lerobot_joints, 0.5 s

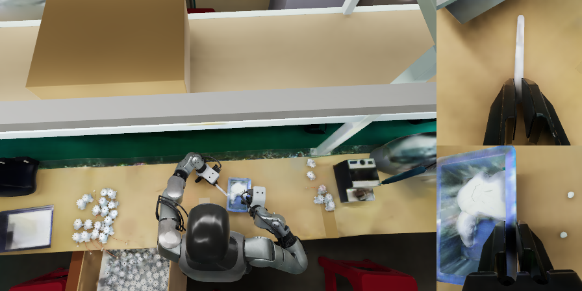R joints 2 -45 -1 -48 106 47 -57, 190 -138 59, 55 20 -81, -5 -96 -27, 8. L joints -78 20 -87 71 -39 -37 -84, 258 9 11, -45 -52 -72, -76 65 0, 7. Camera 44 -20 1141, 33 2 -94, 3 -100 -1
{"right_j1.pos": 2.5, "right_j2.pos": -45.3, "right_j3.pos": -0.7, "right_j4.pos": -48.0, "right_j5.pos": 106.1, "right_j6.pos": 47.3, "right_j7.pos": -56.6, "right_grip.pos": 10, "left_j1.pos": -77.8, "left_j2.pos": 20.1, "left_j3.pos": -87.5, "left_j4.pos": 71.2, "left_j5.pos": -38.7, "left_j6.pos": -37.0, "left_j7.pos": -84.3, "left_grip.pos": 8}

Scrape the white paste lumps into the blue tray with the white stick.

{"right_j1.pos": 2.5, "right_j2.pos": -45.3, "right_j3.pos": -0.7, "right_j4.pos": -48.0, "right_j5.pos": 106.1, "right_j6.pos": 47.3, "right_j7.pos": -56.6, "right_grip.pos": 0, "left_j1.pos": -86.4, "left_j2.pos": 52.5, "left_j3.pos": -86.7, "left_j4.pos": 20.4, "left_j5.pos": -44.0, "left_j6.pos": -7.9, "left_j7.pos": -72.4, "left_grip.pos": 0}
